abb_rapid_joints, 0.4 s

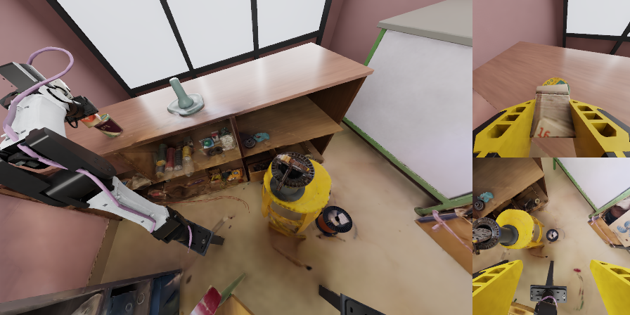R joints -13 78 98 -83 -7 -12, 277 -351 410, 46 2 -89, 2 -100 -1, 94. L joints 63 102 108 -32 -4 4, 229 783 459, 35 83 -44, 90 -43 -9, 41. Camera 55 5 661, 48 36 -80, 37 -91 -18
T_ROB_R: MoveAbsJ [-12.6,77.6,97.9,-83.5,-6.7,-11.9], vmax, fine, tool0;
T_ROB_R: g_MoveTo 94.3;
T_ROB_L: MoveAbsJ [62.8,102.0,107.9,-32.4,-3.8,4.1], vmax, fine, tool0;
T_ROB_L: g_MoveTo 41.2;

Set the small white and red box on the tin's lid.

T_ROB_R: g_MoveTo 94.4;
T_ROB_L: MoveAbsJ [63.1,109.9,119.3,-37.9,-3.5,4.1], vmax, fine, tool0;
T_ROB_L: g_MoveTo 0.0;
